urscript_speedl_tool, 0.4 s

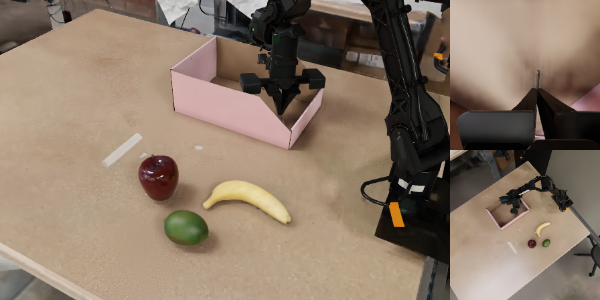R 138 574 867, 2 100 -8, 99 0 17, 1. Camera 607, 1 63 78, 100 -2 0

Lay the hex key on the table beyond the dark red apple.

speedl(in_tool([0.006, -0.034, -0.170, 0.12, 0.02, 0.02]), a=5)
rq_move(255)
